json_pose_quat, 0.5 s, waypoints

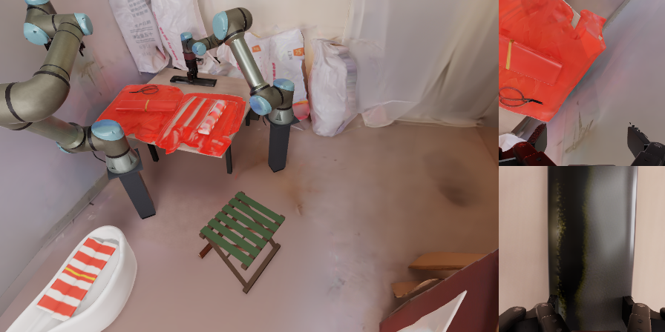R 638 -108 434, 0 0 -100, -80 60 0, 62. L 374 509 835, 46 0 -89, -1 100 0, 88. Camera -1121 272 1372, 63 -29 -72, -42 -91 -1
{"right": {"position": [0.638, -0.108, 0.434], "rotation": [0.001, 0.448, -0.894, 0.001], "gripper": 0.062}, "left": {"position": [0.374, 0.509, 0.835], "rotation": [0.234, -0.004, 0.972, 0.000], "gripper": 0.088}}

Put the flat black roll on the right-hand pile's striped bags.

{"right": {"position": [0.640, -0.107, 0.519], "rotation": [-0.002, 0.448, -0.894, 0.003], "gripper": 0.023}}
